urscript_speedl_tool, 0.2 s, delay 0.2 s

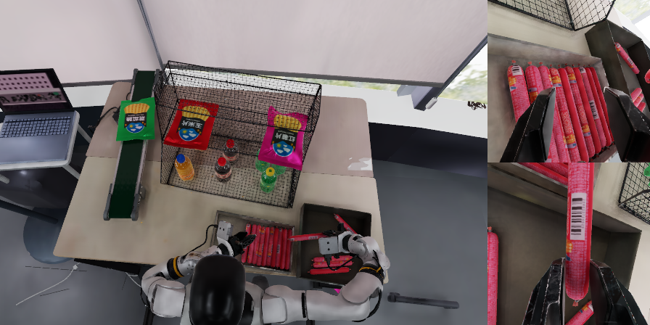R 279 1003 217, -42 83 36, -8 -43 90, 16. L 29 1022 224, 74 40 54, 64 -68 -36, 38. Camera 1113, 1 90 44, 100 -1 0

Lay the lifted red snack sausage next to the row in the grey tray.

speedl(in_tool([0.071, 0.059, 0.048, -0.01, 0.12, -0.69]), a=5) # right
rq_move(255) # right
speedl(in_tool([-0.004, 0.023, 0.017, -0.26, 0.06, -0.04]), a=5) # left
rq_move(137) # left
